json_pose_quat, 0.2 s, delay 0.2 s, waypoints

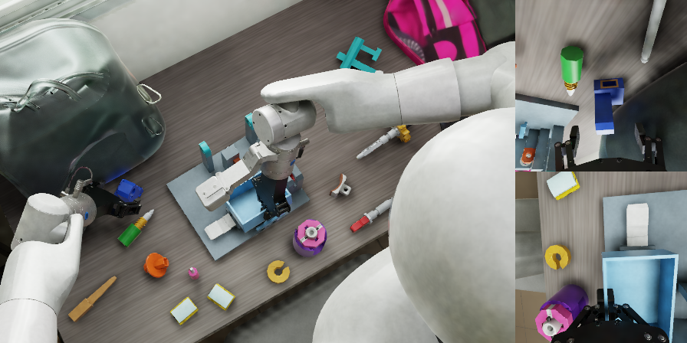R 306 24 81, -23 25 -94, 97 4 -23, 3. L 474 246 87, 26 -43 -87, 85 52 0, 69. Camera 52 198 1220, 27 -16 -95, -51 -86 0
{"right": {"position": [0.306, 0.024, 0.081], "rotation": [0.172, -0.693, -0.700, -0.009], "gripper": 0.003}, "left": {"position": [0.474, 0.246, 0.087], "rotation": [0.225, 0.473, 0.842, -0.127], "gripper": 0.069}}

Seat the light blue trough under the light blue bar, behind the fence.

{"right": {"position": [0.307, 0.019, 0.065], "rotation": [0.170, -0.694, -0.700, -0.006], "gripper": 0.000}, "left": {"position": [0.474, 0.246, 0.088], "rotation": [0.225, 0.472, 0.843, -0.127]}}
